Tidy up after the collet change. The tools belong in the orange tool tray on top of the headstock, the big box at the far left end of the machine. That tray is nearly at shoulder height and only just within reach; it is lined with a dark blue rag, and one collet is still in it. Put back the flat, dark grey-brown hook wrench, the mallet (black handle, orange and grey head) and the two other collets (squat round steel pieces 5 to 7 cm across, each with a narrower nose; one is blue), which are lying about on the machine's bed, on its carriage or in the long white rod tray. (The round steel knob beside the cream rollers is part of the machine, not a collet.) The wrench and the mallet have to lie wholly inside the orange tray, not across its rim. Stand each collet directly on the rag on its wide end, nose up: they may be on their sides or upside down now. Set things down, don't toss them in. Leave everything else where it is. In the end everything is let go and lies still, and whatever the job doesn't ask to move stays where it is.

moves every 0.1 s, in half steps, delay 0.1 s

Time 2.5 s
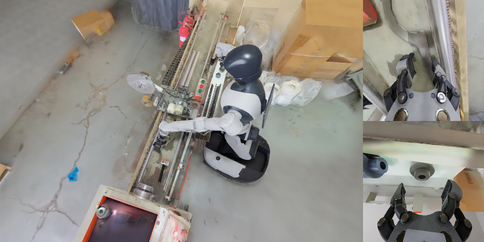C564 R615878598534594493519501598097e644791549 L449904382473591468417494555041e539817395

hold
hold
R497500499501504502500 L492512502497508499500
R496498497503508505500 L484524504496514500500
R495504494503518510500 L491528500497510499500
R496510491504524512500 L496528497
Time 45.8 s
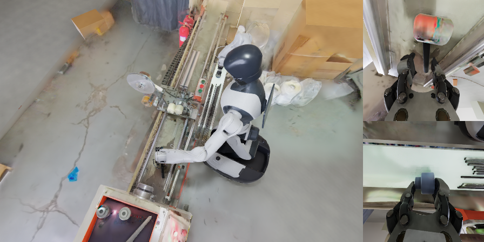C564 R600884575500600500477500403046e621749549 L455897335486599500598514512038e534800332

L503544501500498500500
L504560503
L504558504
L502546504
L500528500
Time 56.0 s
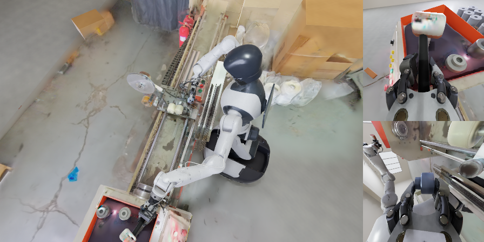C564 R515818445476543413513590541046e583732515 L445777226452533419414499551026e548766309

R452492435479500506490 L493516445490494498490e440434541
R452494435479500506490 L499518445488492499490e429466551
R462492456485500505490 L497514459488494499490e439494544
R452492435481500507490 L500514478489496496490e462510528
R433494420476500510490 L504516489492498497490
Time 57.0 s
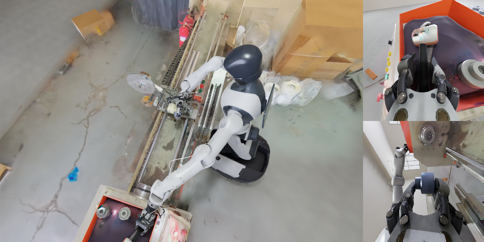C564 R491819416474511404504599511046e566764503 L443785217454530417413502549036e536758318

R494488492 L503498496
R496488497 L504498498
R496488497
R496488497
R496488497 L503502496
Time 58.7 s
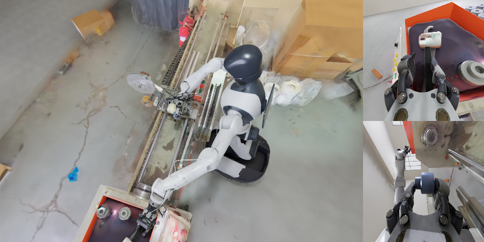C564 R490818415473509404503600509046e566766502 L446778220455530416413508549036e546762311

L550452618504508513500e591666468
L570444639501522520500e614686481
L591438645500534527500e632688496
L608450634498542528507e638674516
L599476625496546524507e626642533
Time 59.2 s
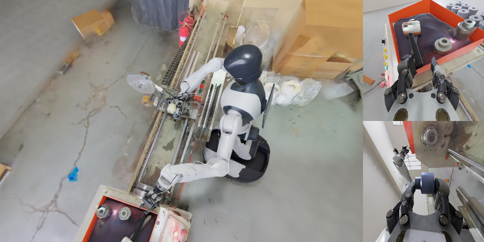C564 R490818415473509404503600509046e566766502 L453776251433528432429500570038e564789309

L568504618497546517508
L547520615499548512505
L541524614500548509506
L540526612499546507505
L536528612498548505507e555544546
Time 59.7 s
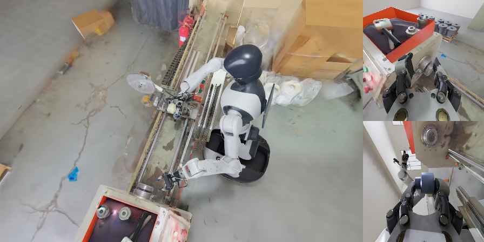C564 R490818415473509404503600509046e566766502 L466780283407519469468496595049e588811318

L535532610499550503505e548534543
L532536609500552500507
L531538610499554498505
L530540608498552496507
L530540608496552497505
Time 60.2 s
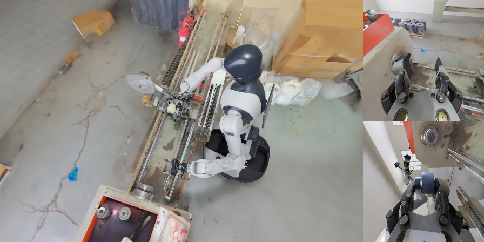C564 R490818415473509404503600509046e566766502 L473788314403519518518498598059e598815324

L527542612496552496506
L527544612496552493500
L526542614496550491506
L524542615493548490505
L525540617490550489506
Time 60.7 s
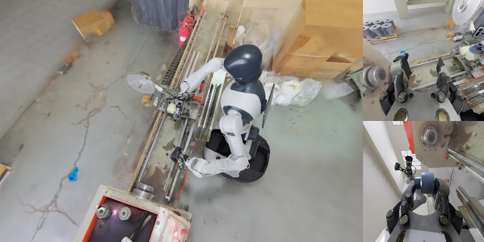C564 R490818415473509404503600509046e566766502 L481798344423525559561501579068e599811321

L526538619490550489500
L525536617490548489506
L528536618489546487505
L528536618487546488506
L528536622487548488500
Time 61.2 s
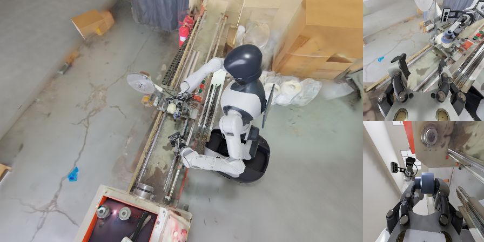C564 R490818415473509404503600509046e566766502 L487807375458538582589500546076e587804313

L522532619491548491500
L515530615493548495500
L506526597496540497500
L502520580499534498500
L499512552499522498500e437466500
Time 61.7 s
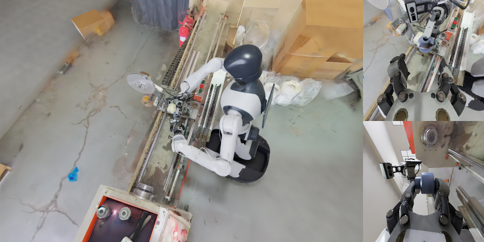C564 R490818415473509404503600509046e566766502 L491814402493543590600497509078e567796309

L498508532500512500500e459470498
L500506513
L499504503
hold
hold
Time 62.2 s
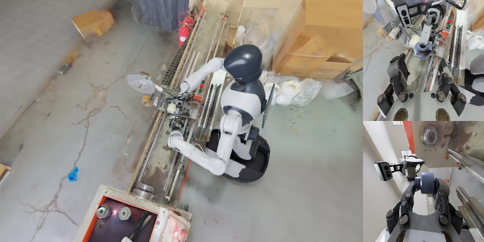C564 R490818415473509404503600509046e566766502 L491815406498544590600497503078e559792310

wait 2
L500502513
L498506528502500499500
L499508543504502500496
L498510555507502501500
L497508544504500500495e478500509
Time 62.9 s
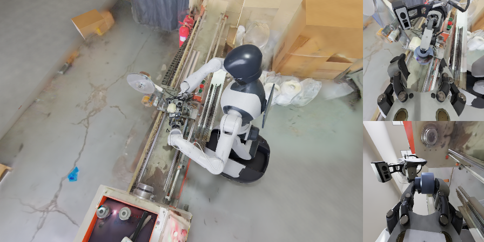C564 R490818415473509404503600509046e566766502 L490816413499541591600497503076e557793311

L499504530e483486502
L502504513498500501485
L503502505500500500486
L501500502502500499460
L500500500502500499460e495482494
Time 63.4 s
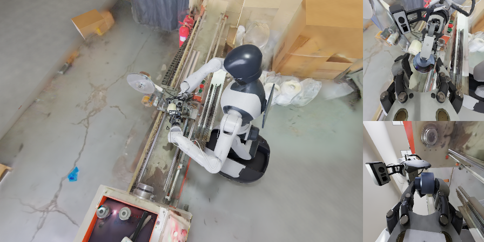C564 R490818415473509404503600509046e566766502 L490817417498541591600497503054e554793312

L498500501500500500460e495480494
L500502500499500498460
L500502500500500500460
hold
hold
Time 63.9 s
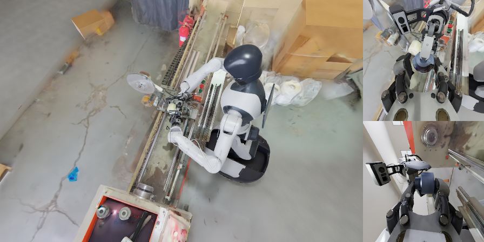C564 R490818415472509404503600509046e566766502 L490817417499540591600497503054e553791312

hold
hold
hold
hold
R502500499500498500515
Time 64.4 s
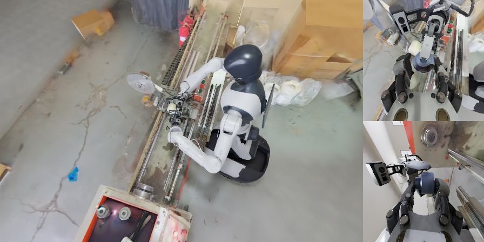C564 R490818415472509404503600509046e566766502 L490817417499540592600497503054e553790312

R502502499500498500515
R502502499500500500518 L500500500
R500504500501502497508 L501494502e495478494
R504504512 L501494502e494472492
R505502522e501486502 L501494502
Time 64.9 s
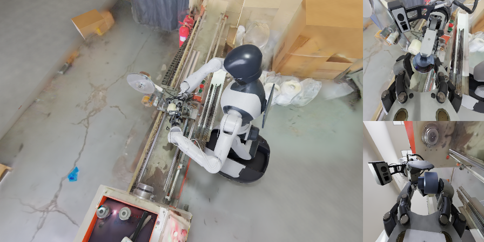C564 R490817415473509404503600508065e566765504 L490818417498541591600497503054e554789311

R512500546e507478519 L501494493502496499490
R519502564 L500490482502492499490
R528492591502508499500 L498486456500484500490
R533484606502518499500 L495480436500476500490e567494473
R541474614502528499500 L482476411497466499490e586510479
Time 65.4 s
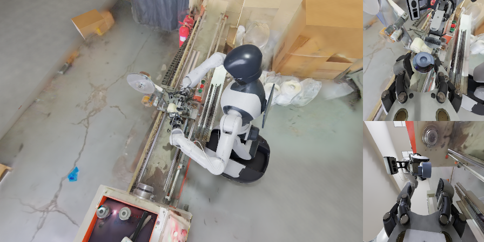C564 R496814431467508406503600508065e572757513 L489816408488542590599497514054e562788308

R547466615502534499500 L471468398495458498490
R549466612501534497500e589438588 L463460391494452501490
R548466608501534497500e598454588 L465458390494454501490
R538466593497532499500 L464456388494454501490
R532472578500526500500 L462456389495454503490
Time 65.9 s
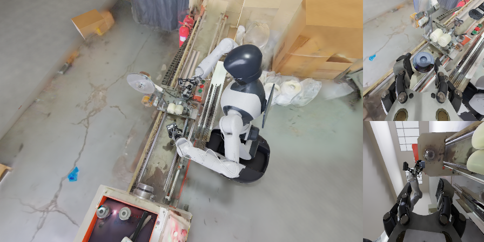C564 R506806458441509420505600507065e590743531 L481808378454549574584497554054e581792306

R525486550500516500500e558492540 L461456392495454503490
R516492532500510500500e546510538 L461456392492454502490
R506496517499506498500 L461454392492454502490e508514507
R503500505 L460454393493454504490e496518509
L455450393494454505490
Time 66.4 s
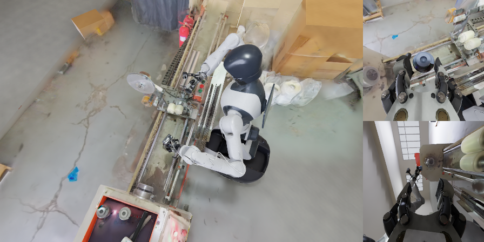C564 R510803465435509425506600507065e600741538 L472800348429555544553501585054e588795307

Re513518516 L456450390491454504490
Re513522518 L456452390488454504490
L455450393489454505490e454502498
L454452391490456503490e446502500
L452446395491456504490
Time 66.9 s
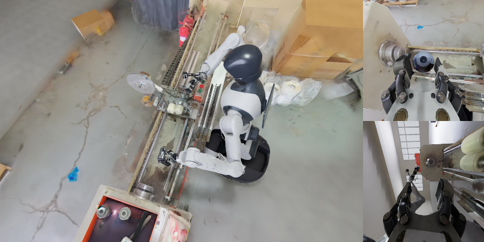C564 R510803465435509425506600507065e602743540 L464792316419558505511507599054e583794307

L452446395489456505490
Re511518513 L452446392488456504490
Re512518514 L453448389487454502490e437460491
L453446389486454503490e433456496
L451444393487456504490
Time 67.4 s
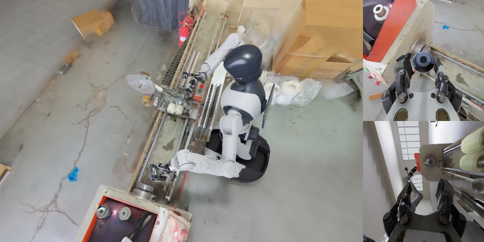C564 R510803465435509425506600507065e603745541 L455783286426558466468515594054e569785305

L452444392486456503490
L453446389485454501490
L452444390483454502490
L446452393485464501490
Re506512508 L443460395485472501490
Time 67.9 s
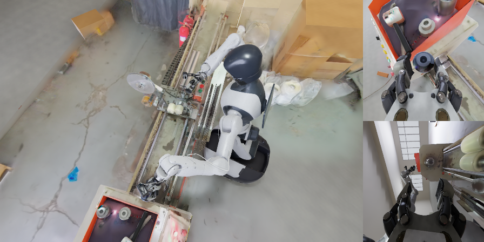C564 R510803465435509425506600507065e603745541 L446775257447556437434520573054e553768307

Re506512508 L448476410487482500490
L451484429488494499490
L461486454488498499490
L475482468487498500490
L479482490489500501490
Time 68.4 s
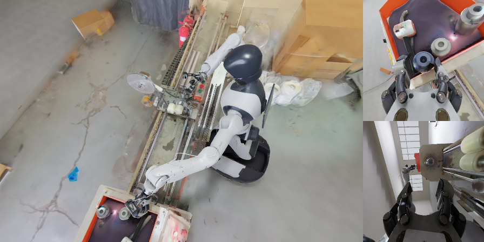C564 R510803465435509425506600507065e604746542 L437776240452555432429521567054e540754315

L486478498489500501490
L485476505492502502490
L483476506492502502490
L483476506490502503490
L483476506490504503490
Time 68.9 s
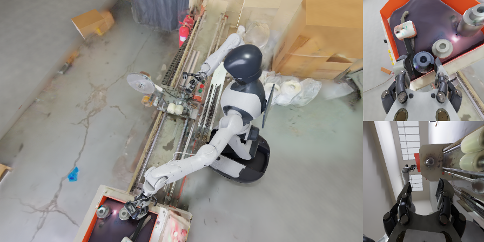C564 R510803465435510425506600507065e604746542 L437775239453554430428523566054e537753317

L489484505
L496490502
L496494502
hold
hold
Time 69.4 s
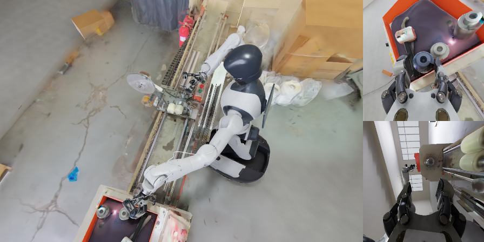C564 R510803465435510425506600507065e604746542 L435773240452552430429524566054e537753317

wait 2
L496516493504504500490
L494532487509508500490
L499540485507504501490
L501542488
L500536496
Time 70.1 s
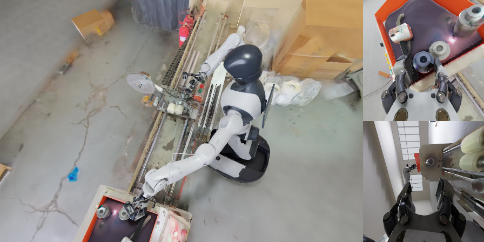C564 R510803465435510425506600507065e604746542 L434780238448554434432520570054e536754318

L503526496
L502512499502500499514
L502506499502500499512
L502502499500500500510
L502506499
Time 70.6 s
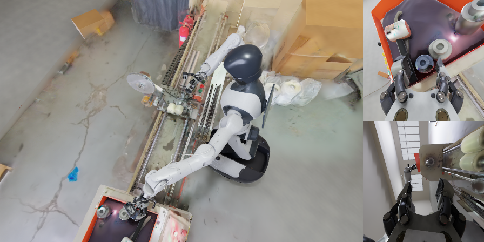C564 R510803465435510425506600507065e604746542 L434782238448554433432521570064e536755318

L504508498
L505508497
L504506500
L503504501
hold
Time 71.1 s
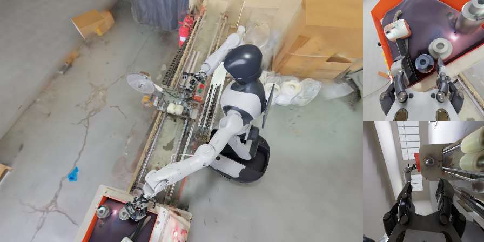C564 R510803465435510425506600507065e604746542 L434783238448554434432521570065e536755317

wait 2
L501486502
L501470502
L513456522
L529448539
L543462568
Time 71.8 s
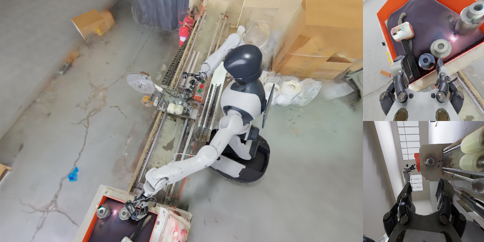C564 R510803465435510425506600507065e604746542 L438775241450554432431523569065e541757314

L555472587
L555478591504504504500
L554476585503504505500
L546482569
L539486555
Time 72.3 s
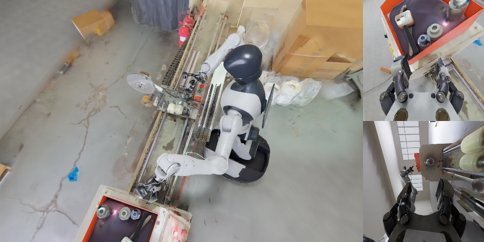C564 R510803465435510425506600507065e604746542 L453770261449555434431521570065e554770306

L524492535
L515494521
L508500507
hold
hold
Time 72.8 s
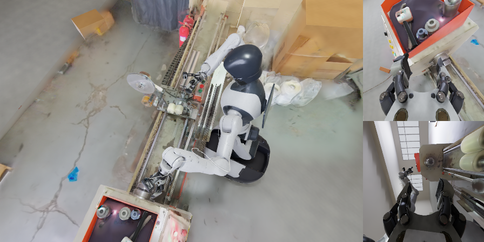C564 R510803465435510425506600507065e604746542 L456769267448555434432520570065e557774305

hold
hold
hold
hold
hold
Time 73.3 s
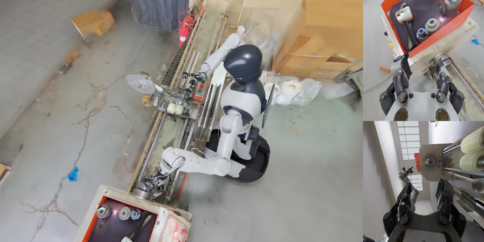C564 R510803465435510425506600507065e604746542 L456769266448555434432520570065e557774305

hold
hold
hold
hold
hold
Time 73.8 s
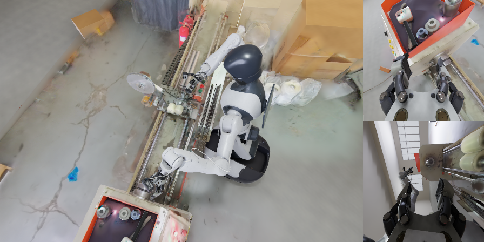C564 R510803465435510425506600507065e604746542 L456769266448555434432520570065e557774305

hold
hold
hold
hold
hold
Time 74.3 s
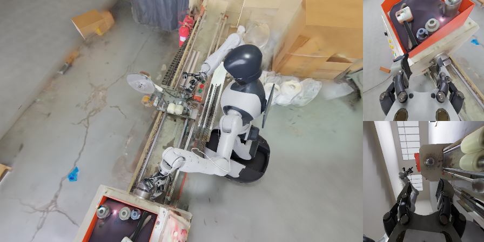C564 R510803465435510425506600507065e604746542 L456769266448555434432520570065e557774305

done
